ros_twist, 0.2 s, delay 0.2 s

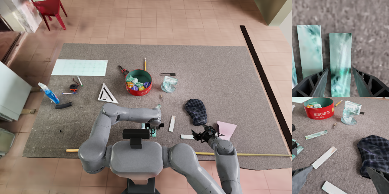R 249 -389 207, 73 33 -59, 40 -92 -2, 82. L 300 -105 13, 0 0 -100, 0 -100 0, 36. Camera -151 -35 1303, 50 0 -86, 1 -100 1

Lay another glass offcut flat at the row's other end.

right_twist: {linear: {x: 0.000, y: 0.000, z: 0.000}, angular: {x: 0.00, y: 0.00, z: 0.00}}
right_gripper: {position: 0.082}
left_twist: {linear: {x: 0.000, y: 0.050, z: 0.112}, angular: {x: 0.00, y: -0.03, z: 0.00}}
left_gripper: {position: 0.050}
